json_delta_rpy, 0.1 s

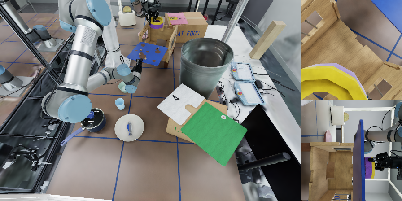R 293 -262 300, 18 98 -1, -1 1 100, 5. L 354 163 382, 0 0 -100, -88 -48 0, 35. Camera 413 -1126 991, -3 57 -82, 100 5 0

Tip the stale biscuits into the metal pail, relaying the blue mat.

{"right": {"position": {"x": 10.0, "y": 4.9, "z": 20.0}, "rotation": {"roll": 0.1, "pitch": -0.4, "yaw": -2.2}, "grip": 0.00}, "left": {"grip": 0.00}}
